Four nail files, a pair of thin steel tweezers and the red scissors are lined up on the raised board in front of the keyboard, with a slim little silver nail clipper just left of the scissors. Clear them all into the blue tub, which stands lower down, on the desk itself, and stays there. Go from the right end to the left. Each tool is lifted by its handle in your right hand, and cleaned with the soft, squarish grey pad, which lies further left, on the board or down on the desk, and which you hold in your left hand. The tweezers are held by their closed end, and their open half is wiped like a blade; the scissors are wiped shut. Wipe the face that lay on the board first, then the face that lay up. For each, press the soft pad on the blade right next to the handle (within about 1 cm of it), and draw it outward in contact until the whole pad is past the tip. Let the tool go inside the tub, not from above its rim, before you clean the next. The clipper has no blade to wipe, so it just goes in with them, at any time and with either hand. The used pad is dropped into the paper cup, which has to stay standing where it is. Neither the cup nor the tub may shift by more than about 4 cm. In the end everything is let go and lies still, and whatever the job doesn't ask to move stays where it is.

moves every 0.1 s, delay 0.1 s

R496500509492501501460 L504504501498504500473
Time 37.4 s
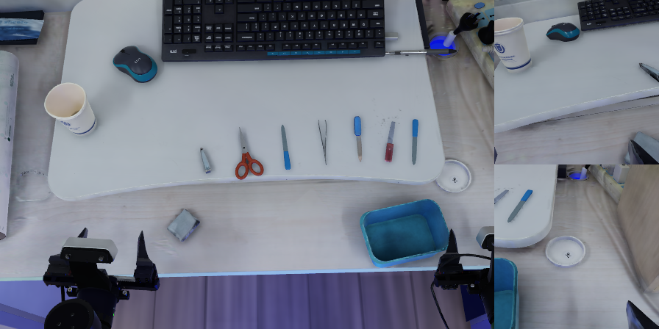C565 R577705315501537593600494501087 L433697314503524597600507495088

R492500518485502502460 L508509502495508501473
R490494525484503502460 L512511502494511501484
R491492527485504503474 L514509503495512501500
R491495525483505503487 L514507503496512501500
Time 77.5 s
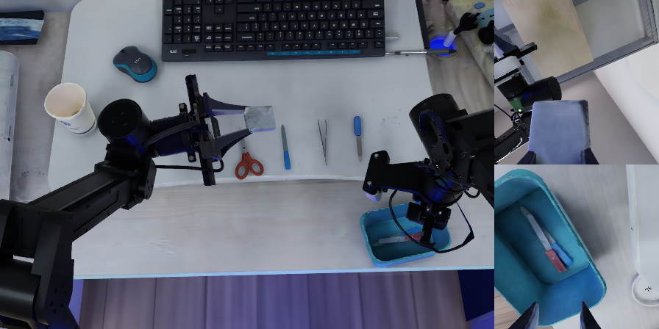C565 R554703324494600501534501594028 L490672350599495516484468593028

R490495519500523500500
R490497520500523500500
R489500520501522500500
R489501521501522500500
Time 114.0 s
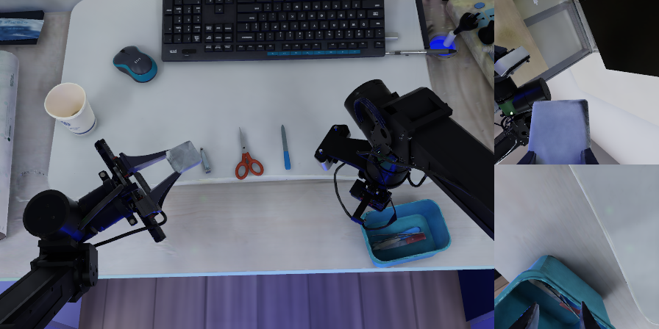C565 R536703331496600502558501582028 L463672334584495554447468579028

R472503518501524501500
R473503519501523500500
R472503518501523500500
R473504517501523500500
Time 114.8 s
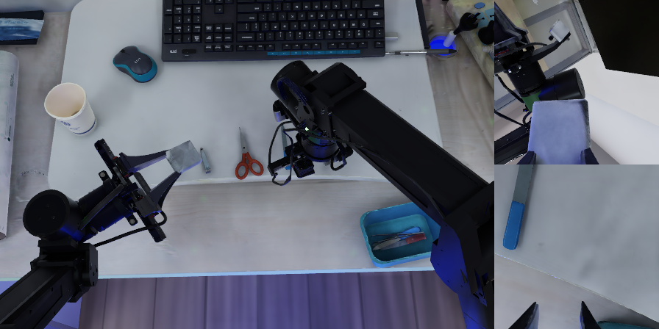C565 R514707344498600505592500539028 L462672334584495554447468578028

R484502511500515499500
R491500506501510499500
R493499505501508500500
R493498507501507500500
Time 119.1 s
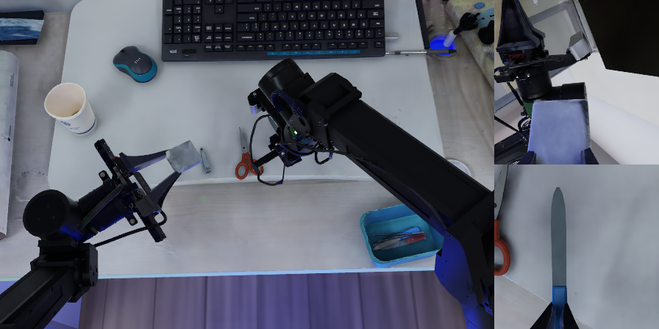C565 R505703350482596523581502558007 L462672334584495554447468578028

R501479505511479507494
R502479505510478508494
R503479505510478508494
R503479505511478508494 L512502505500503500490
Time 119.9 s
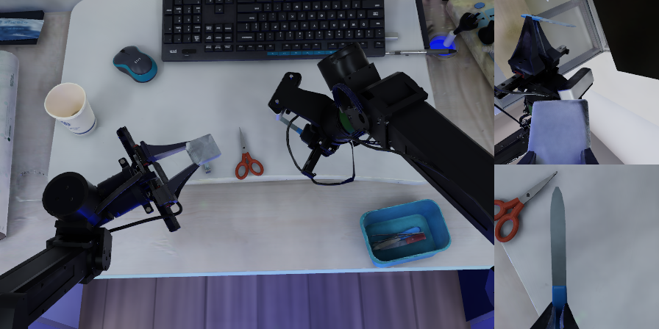C565 R511695354457586527545495589007 L471673338588495547454469583028

R505481503512478508494 L530503512501508501490
R505481503512477508494 L530505513500509500490
R505481502511477508494 L530505513500509500490
R505482502511477508494 L530505511500510500490
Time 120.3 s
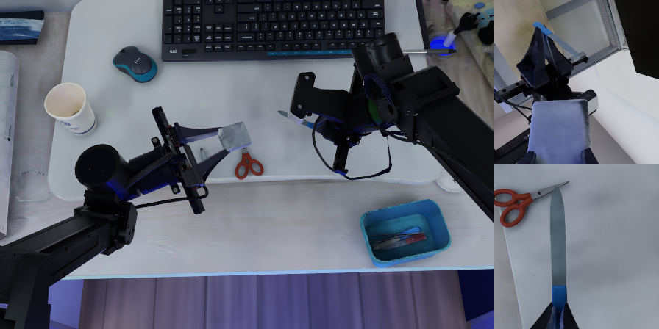C565 R515692356445580524522486597007 L482675344593495537464468587028

R505482501511478508494 L530503510500510500490
R504484501510479507494 L528505509500509501490
R503486500508481507494 L524505507500508501490
R502487499507484506494 L520504505500507501490
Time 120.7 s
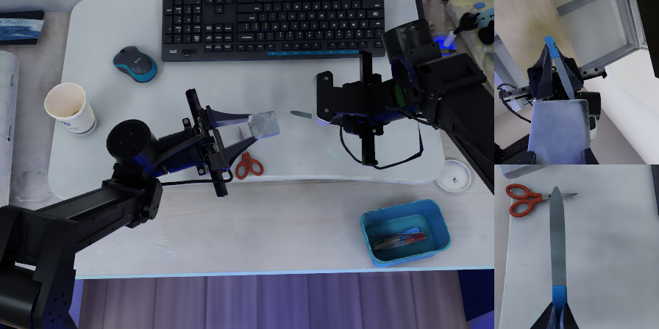C565 R519688357435574518500476597007 L493676349596495527473468591028

R499489497504490505494 L512503501500505500490
R497491497502494504494 L510502501499504500490
R496492498501497504494 L509501501500504500490
R495492498501498504494 L510501501500504500490
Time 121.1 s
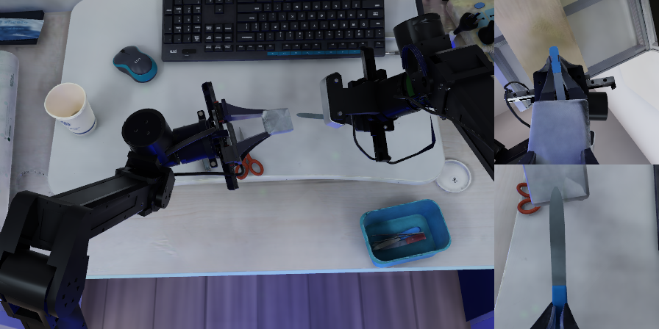C565 R520687357432572514491472596007 L497677351597495522477467592028

R495492498501498503494 L509502500499504501490
R496491499501498503494 L509502501499504501490
R497492499501499503494 L509502501499504500490
R498495499 L508503500500504500490
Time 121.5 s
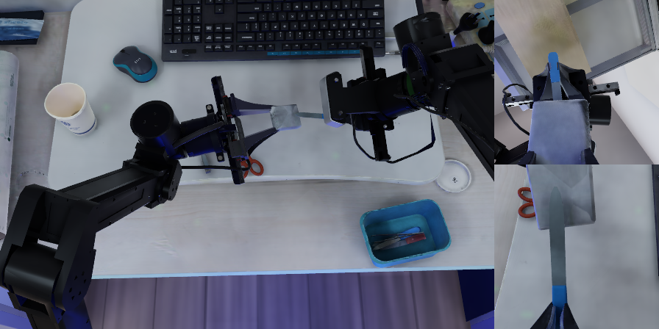C565 R519686357431571514490472595007 L501677353598495519480468593028

R499497499 L506502499500503500490
R499498500 L504499498
L502499497
L502500497
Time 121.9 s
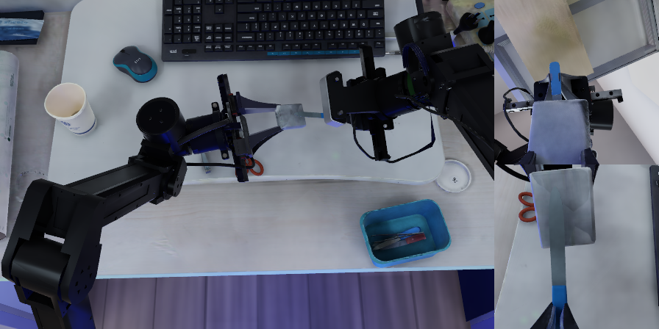C565 R519685357430570514490471595007 L502678354598495517482468593028

L501500498
L501500498
L501500498
hold
hold
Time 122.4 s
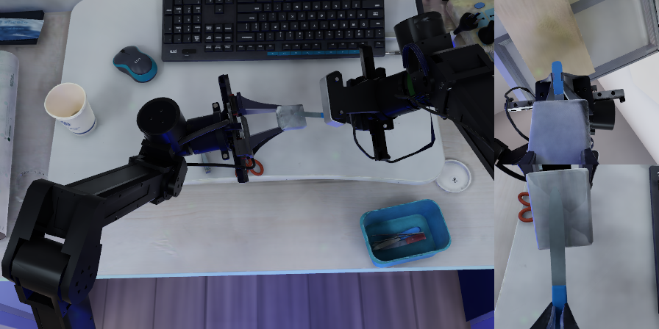C565 R519685357430570514490471595007 L502678353599495516483468593028

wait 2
L509501500
L518501501499500502490
L518499501
L512497502
L504497502
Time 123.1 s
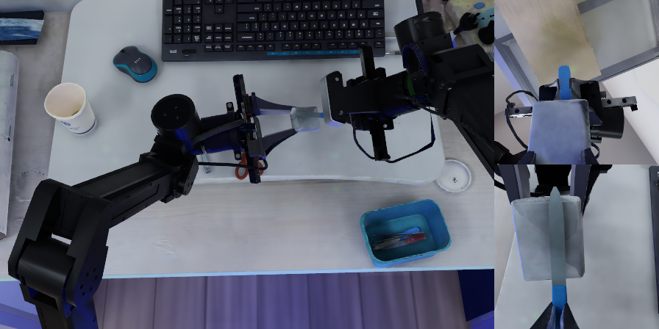C565 R519685357430570514490471595007 L508678352599497514485469594028

L502497502
L497494500
L494491499
L488486497
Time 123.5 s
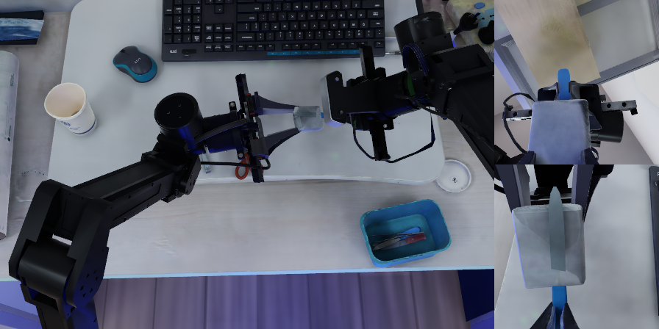C565 R519685357429570514490471595007 L509677352599497515485470594028

L483484496
L481481493
L480480491
L479480490
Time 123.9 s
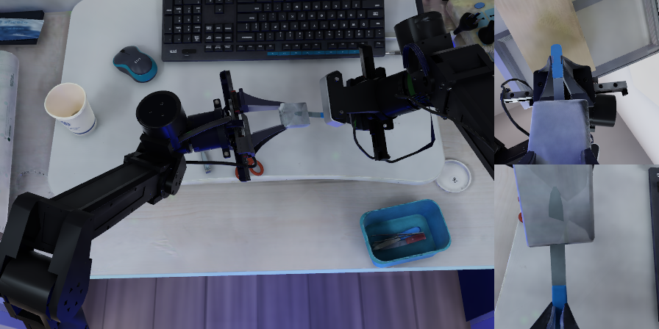C565 R519685357429569514490471595007 L503672351599497517483469594028

L479479490
L489481491501500503490
L498484493500498507490
L511490497499496511490
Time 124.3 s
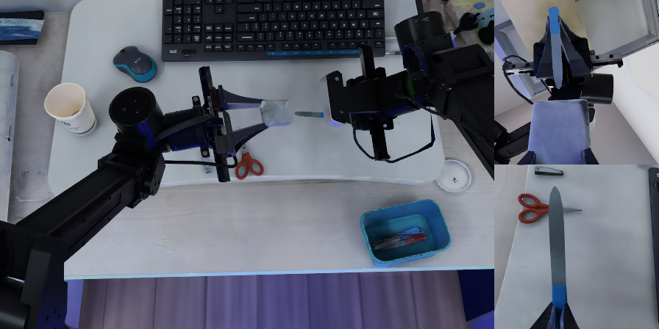C565 R519685357429569514490471595007 L497665348599499516484468593028

L520492500499495513490
L525507505499496509490
L526520509500498504490
L522525511
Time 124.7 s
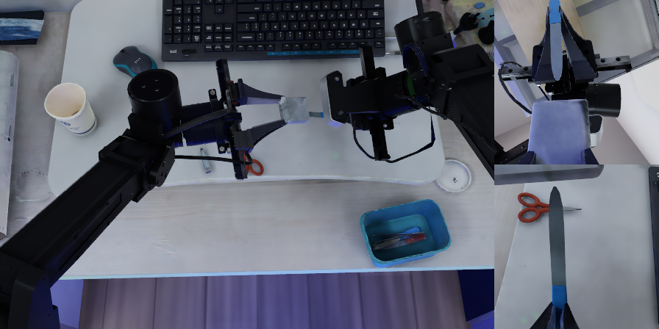C565 R519685357430570514490471595007 L505663348598511519485468593028

L518521511
L515515511503499499490
L506513509
L497512507
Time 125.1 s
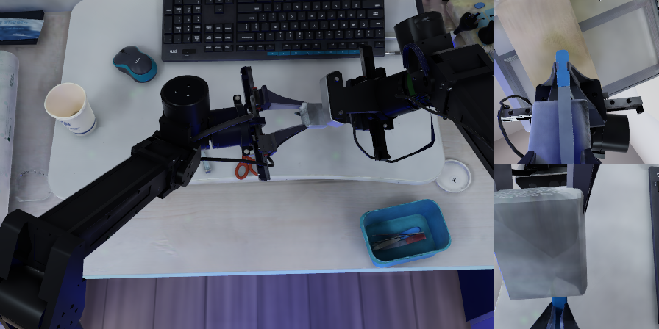C565 R519685357430570514490471595007 L511673351597512519485468594028

L495505505
L496504503
L494500500
L491497499
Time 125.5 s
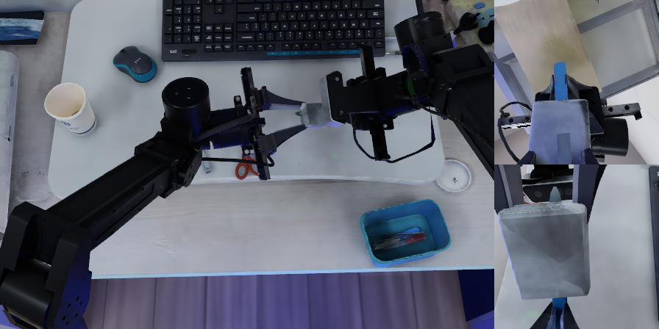C565 R519685357430570514490471595007 L511674352598511519485467593028

L485492497
L481487496
L477484495
L476484494
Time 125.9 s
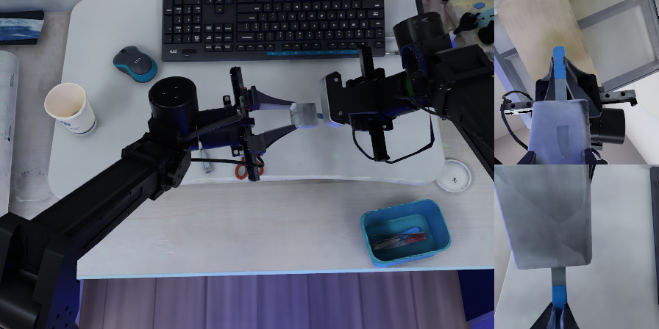C565 R519685357430570514490471595007 L506671350598510519485467593028

L476484492
L476485492
L484491495
L494497496
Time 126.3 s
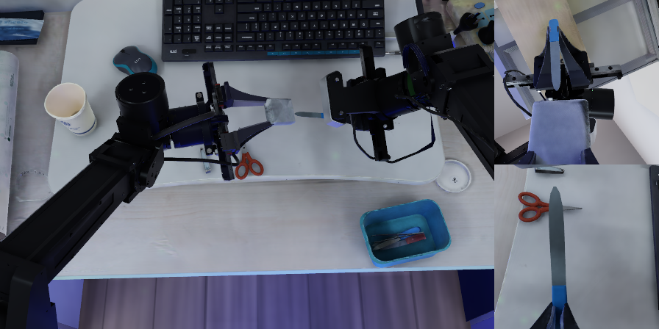C565 R519685357430570514490471595007 L498664348597511521484467593028

L499501498
hold
hold
hold
R510505490499500495493 L492501496500498500490
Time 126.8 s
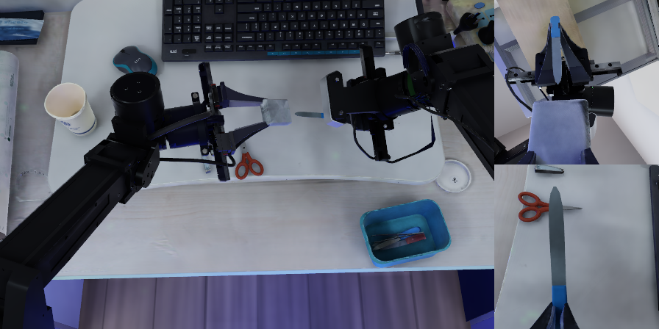C565 R519685357430570514490471595007 L497664348597511520484467593028

R519509480497501491493 L485503493501495499490
R526512473496502487493 L481502493501493498490
R528513473496502486493 L481500495502492498490
R528514473496502486493 L481500496502492498490
